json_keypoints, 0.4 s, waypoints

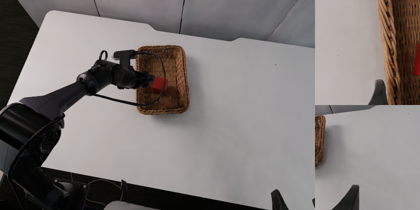R 106 -303 282, 85 11 -51, 3 -99 -16, 99. L 414 155 106, 34 -20 -92, 12 -96 26, 62. Camera 86 25 833, 33 6 -94, 18 -98 0
{"right": {"points": [3.1, -316.4, 343.0, 103.6, -244.0, 291.7, 107.4, -361.7, 272.0]}, "left": {"points": [372.5, 179.5, 216.5, 418.5, 115.7, 117.0, 408.9, 194.5, 95.9]}}

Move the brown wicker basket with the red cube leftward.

{"right": {"points": [3.2, -316.4, 343.1, 103.7, -244.0, 291.8, 107.5, -361.8, 272.1]}, "left": {"points": [363.7, 218.9, 218.8, 418.5, 149.4, 128.0, 401.8, 223.5, 97.9]}}
